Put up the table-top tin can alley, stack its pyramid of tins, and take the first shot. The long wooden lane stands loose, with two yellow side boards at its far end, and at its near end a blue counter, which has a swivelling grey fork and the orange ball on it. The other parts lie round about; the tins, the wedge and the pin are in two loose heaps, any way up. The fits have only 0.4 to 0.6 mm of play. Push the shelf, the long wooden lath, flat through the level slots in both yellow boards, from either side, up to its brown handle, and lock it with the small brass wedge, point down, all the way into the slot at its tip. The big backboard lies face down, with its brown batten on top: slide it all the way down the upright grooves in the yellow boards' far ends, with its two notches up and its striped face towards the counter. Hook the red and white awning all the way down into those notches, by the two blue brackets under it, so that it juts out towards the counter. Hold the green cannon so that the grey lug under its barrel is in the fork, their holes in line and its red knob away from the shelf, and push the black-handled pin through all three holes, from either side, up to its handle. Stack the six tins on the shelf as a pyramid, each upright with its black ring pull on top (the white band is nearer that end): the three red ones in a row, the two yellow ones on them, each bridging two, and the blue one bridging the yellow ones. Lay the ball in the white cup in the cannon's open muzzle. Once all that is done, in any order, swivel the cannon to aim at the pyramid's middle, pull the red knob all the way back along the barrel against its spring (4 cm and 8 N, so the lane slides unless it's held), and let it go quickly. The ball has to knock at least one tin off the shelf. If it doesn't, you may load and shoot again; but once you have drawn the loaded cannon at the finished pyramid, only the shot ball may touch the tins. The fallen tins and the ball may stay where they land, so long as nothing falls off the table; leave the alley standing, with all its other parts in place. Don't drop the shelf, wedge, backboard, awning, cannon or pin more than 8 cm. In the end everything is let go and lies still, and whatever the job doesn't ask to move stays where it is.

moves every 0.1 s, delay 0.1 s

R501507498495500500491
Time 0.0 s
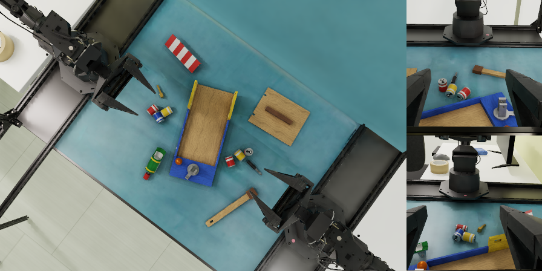C587 R535689234419492558559496581061 L466690281579499439439499421062

R502514496490499500491
R503530491478499501494
R505542488468499501500
R505547485461500502500
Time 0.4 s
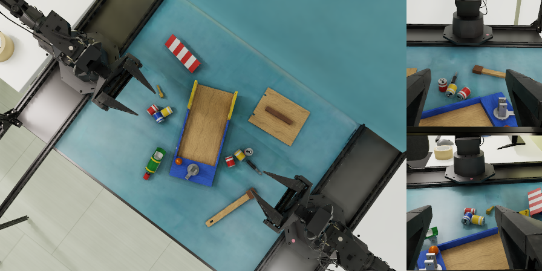C587 R536697232419502559558510581053 L466690281579499439439499421062

R506547485459501501500
R506545486459504500500
R506543486459506499500
R506540488458509497500
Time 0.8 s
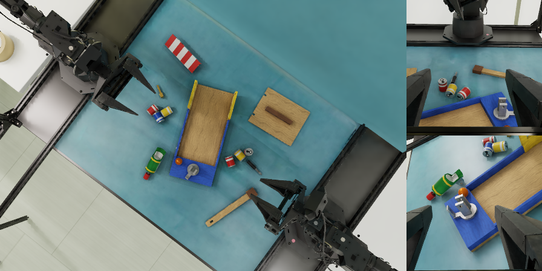C587 R538713227420530552560548565053 L466690281579499439439499421062

R506537490458511496500
R505533492459513495500
R504530492460514494500
R504527493461515494500
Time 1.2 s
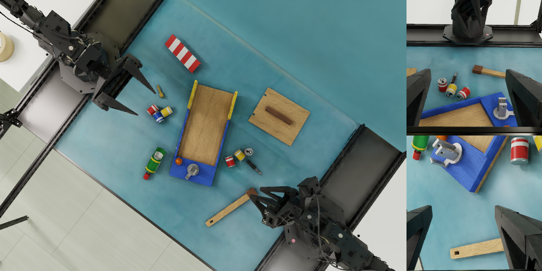C587 R541728222429559538569568524053 L466690281579499439439499421062

R503525493461516494500
R503525494461517493500
R502523494462518493500
R502522495462518493500
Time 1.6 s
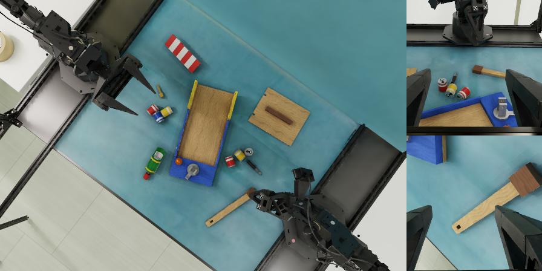C587 R543739218441579517576561477053 L466690281579499439439499421062

R502521495462518493500
R502519497463519493500
R500518497463520493500
R500516498466518494500
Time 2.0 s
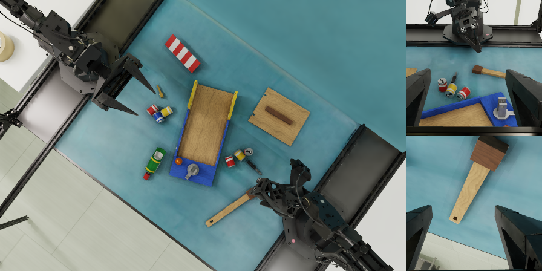C587 R544747215451586490571533437053 L466690281579499439439499421062

R499513499470516495500
R499507501479512497500
R499504501486508498500
R499500502493504499500
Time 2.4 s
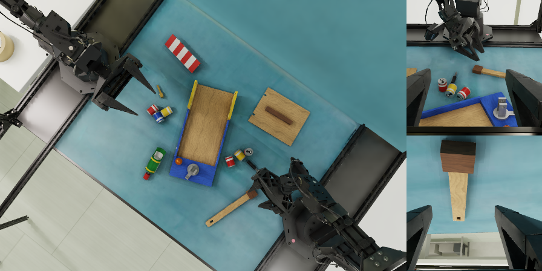C587 R544753214454583469560504420053 L466690281579500439439499421062

R499498502497502500500
R499497502
R499497502
R500497502
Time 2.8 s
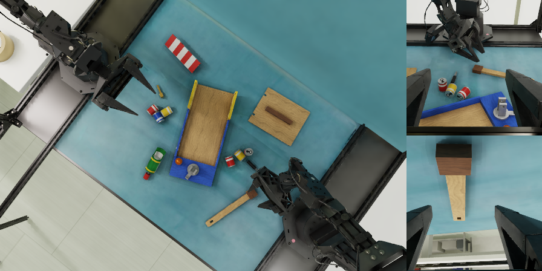C587 R544753214454582467559500419053 L466690281579500439439499421062

R500496503
R500497502
R499498501
hold
hold
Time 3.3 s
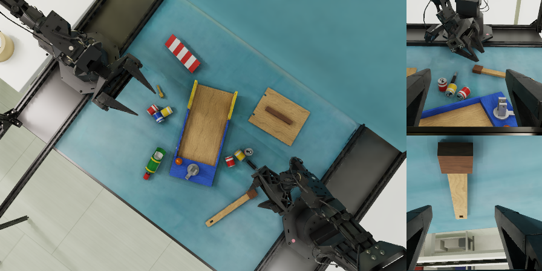C587 R544753214453582467558500418053 L466690281579500439439499421062

hold
R499503502
R498506503501500501500
R497516504
R497523506502500501500
R498528503
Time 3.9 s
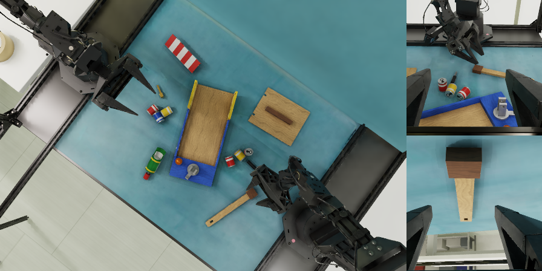C587 R543755216452582468557502418053 L466690281579500439439499421062

R500530499
R503524496
R503518495
R503510494
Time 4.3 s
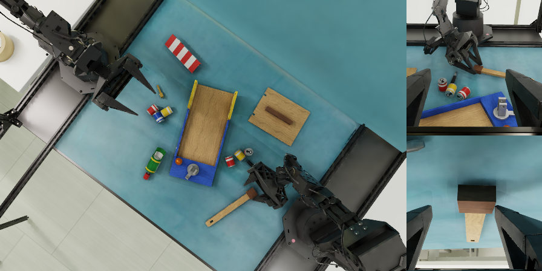C587 R542763218451582470557504418053 L466690281579500439439499421062

R503506494
R504504494
R504503494
R504503494
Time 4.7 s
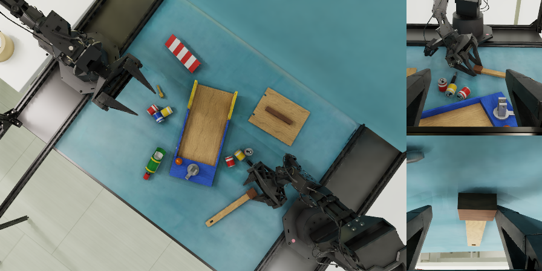C587 R542765218451582470556504417053 L466690281579500439439499421062

R504503493
R503503495
R502502497
R500501499500500500460
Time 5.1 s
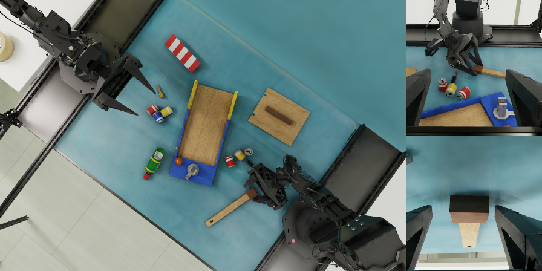C587 R543765217452582469557503418053 L466690281579500439439499421062

R501500499500500500460
R500500499500500500461
R500500500500500500471
R500500500500500500471
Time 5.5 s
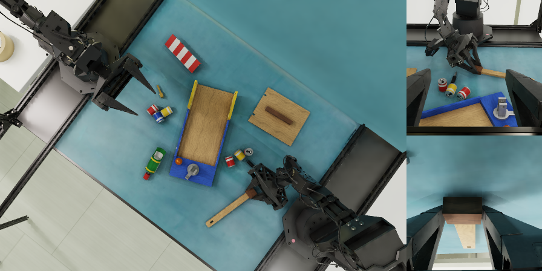C587 R543765217452582469557502418030 L466690281579500439439499421062

R500500500500500500471
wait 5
R500496500 L505507502502498503460
R500492500 L509514504504497505460
R500482501 L521531510510493514460
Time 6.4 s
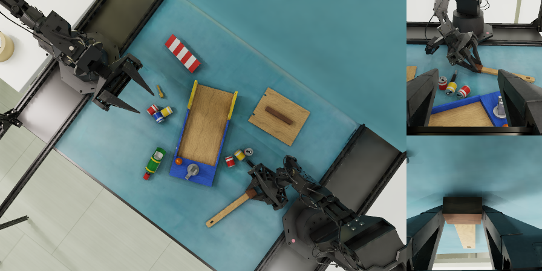C587 R543765216452582469557502418030 L467691281580502440440498420038

R499474501 L531544516515489521472
R507463513508509504490 L539552520518487526485
R514455526516518508490 L541554521517486528500
R528465541513530507490 L542555522516487530500
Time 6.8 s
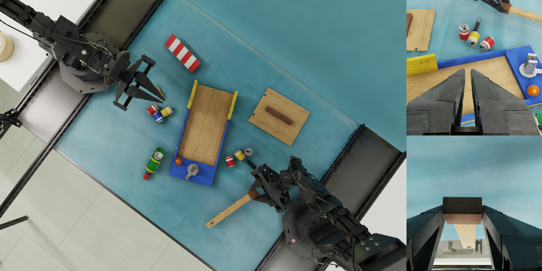C587 R544756218448582476552508415030 L477708286582533453450498413000

R537478550507536504490 L542555522515488531500
R542490555501537502490 L541555521513489531500
R543495557497535501490 L541553521511489530500
R541500560495530501490 L540554520511490530500
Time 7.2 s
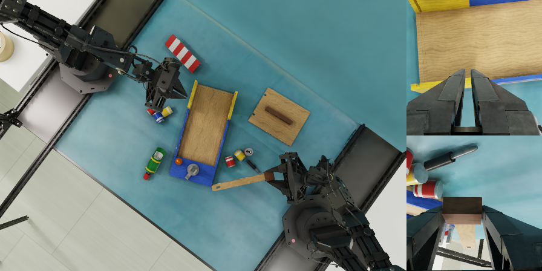C587 R556749235441581505514517402030 L491730293566570473463499407000

R541502562494527502490 L539554520510491531500
R538505564494523502490 L533550518509492528500
R536508565495520502490 L526544515507494525500
R525510559496514502490 L517529510505496517500
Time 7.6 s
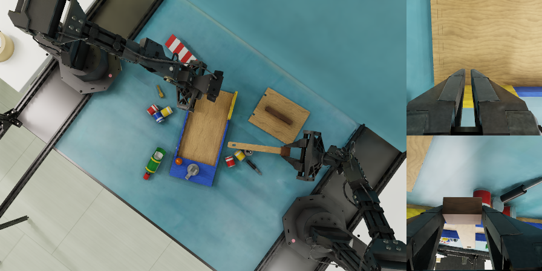C587 R570751255443581517482508402030 L503751299536592489473499404000

R516511554496510501490 L510518507503498512500
R504509539497505501490 L507504504501499505500
R496506526499501501490 L505497503
R495501514 L505492502
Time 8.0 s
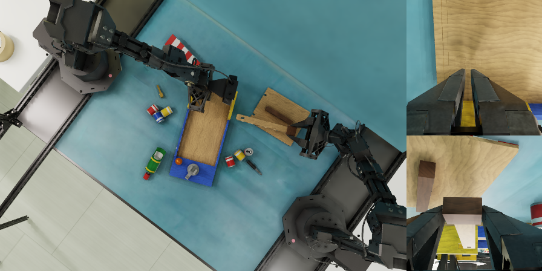C587 R575756270444581518472502404030 L505760300522597493475499403000

R496497509 L504492502
R498496508 L504491502
R499496507 L504491502
R499496507 L504492501
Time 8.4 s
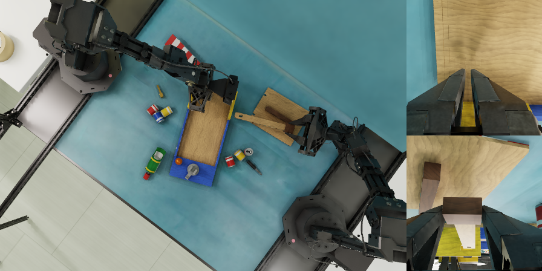C587 R574757271444581517472501404030 L506760301521597493476499403000

R499495506 L503492501
R499496504 L502493500
R500498503 L501495500
R500498502 L501498501
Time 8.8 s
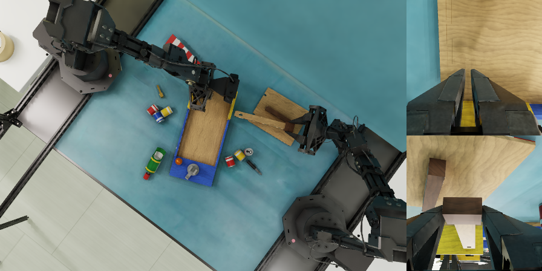C587 R573756272444581518472502404030 L506758301523597493476499403000

R500499501
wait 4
R498500499499500499490 L501509500
R496500499499501499490 L501518501
R495500499 L499522502501500500500
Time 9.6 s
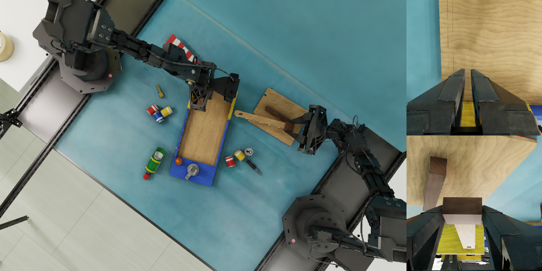C587 R573756272444581518472501404030 L507758301524597493476499403000

R496500499500501499490 L494524502
R497501498 L491522502501499503500
R499501497 L490520502501499503500
R500501497 L489519502501500503500
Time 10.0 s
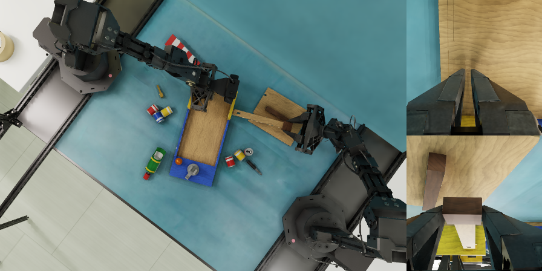C587 R572756273445581518471502404030 L508762301526596493476499403000

R500500497 L488519501501500503500
R500500497 L490515501
R500501497 L490514501501500504500
R500501498 L490514501501500504500
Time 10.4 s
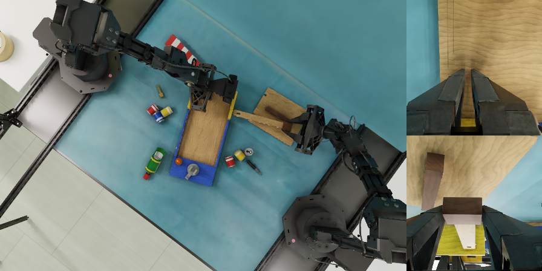C587 R571756272445581518471502404030 L508764301527596493476499403000

L489515501501500504500
L490514501501500504500
L489514501501500504500
L490513501501500504500
L489515501501500504500
L490514501501500504500
R499500500 L490514501501500504500
R497500501 L489514501501500504500
R495500501 L489514501501500504500
R494500501500501500490 L489514501501500504500
R494500502 L490515501501500504500
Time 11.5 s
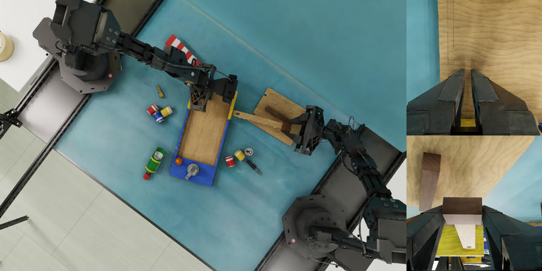C587 R571756272445581518471501404030 L508764301527596493476499403000

R494499502 L489514501501500504500
R494500502 L489514501501500504500
R492500503 L489515501501500505500
R494500503 L490514501501500504500
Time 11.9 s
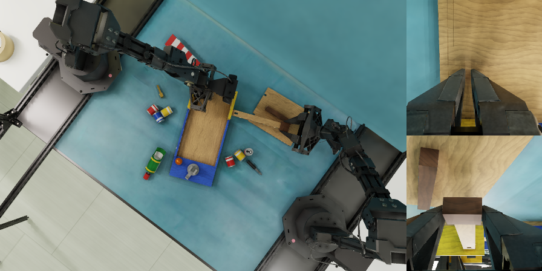C587 R569756272445582519470502405030 L508764301527596493476499403000

R497500502 L489514501501500504500
L490514501501500505500
R499500502 L489515501501500505500
R499500502 L489514501501500505500
L489515501501500505500
R500500502 L490514501501500504500
L490514501501500504500
L489514501501500505500
L489514502501500505500
L489515501501500505500
L489515501501500505500
L490514501501500504500
L490514501501500504500
R490500503 L489514501501500505500
R480500506 L489514501501500505500
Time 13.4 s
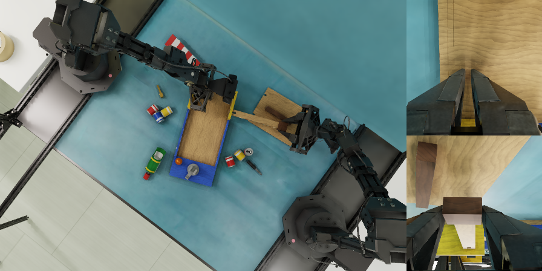C587 R567756273445582519470502405029 L508764301527596493476499403000

R472500508 L489515501501500505500
R471499508 L490514501501500504500
R472499508 L489515501501500505500
R472499508 L489515501501500505500
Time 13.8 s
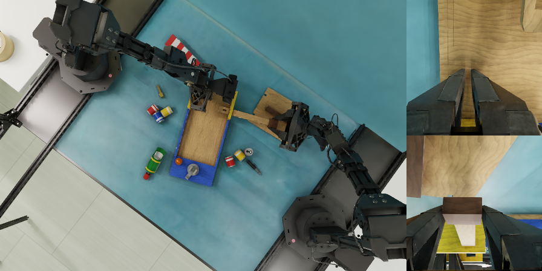C587 R559756275445582518470501405030 L508764301527596493476499403000

R472499508 L489515501501500505500
R471499508 L489514501501500505500
R471499508 L490514501501500504500
R471499509 L489514501501500505500
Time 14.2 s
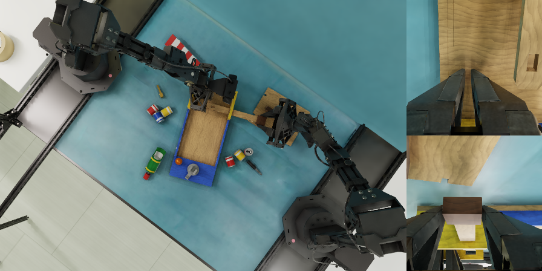C587 R549756278445582518470501405030 L508764301527596493476499403000

R471500508 L490514501501500505500
R471499508 L489515501501500505500
R482499505 L490514501501500504500
R492499502 L489515501501500505500
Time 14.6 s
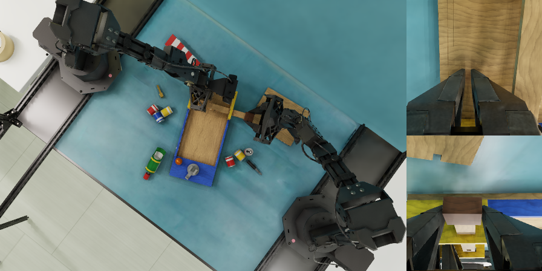C587 R539756281445582518469501405030 L508764301527596493476499403000

R498499500 L489514501501500505500
L489514501501500505500
L490514501501500504500
L489515501501500504500
R499498500 L489514501501500505500
L490514501501500505500
R498499501 L490514501501500504500
R495498502 L489515501501500505500
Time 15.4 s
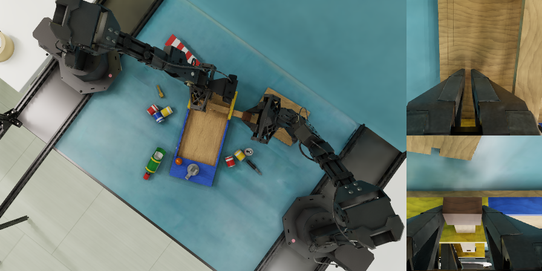C587 R538756281446582519470501405030 L508764301527596493476499403000

R494499502 L490514501501500505500
R493498503 L489514501501500505500
R492498504 L490514501501500504500
R489498503501499500490 L489515501501500505500
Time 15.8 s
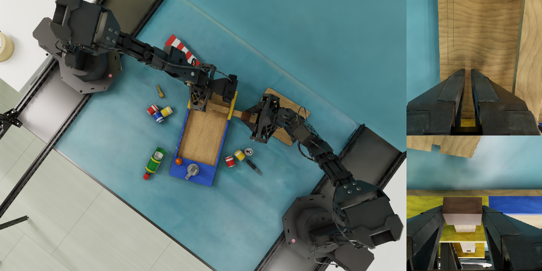C587 R537756281446582518470502405030 L508764301527596493476499403000

R500500500500500500490 L490514501501500504500
R500500500 L489514500501500504500
L490514501501500504500
L490514500501500504500
R502499499500500499490 L490514500501500504500
R504499499499499497490 L489515500501500505500
R503499499 L490514501501500504500
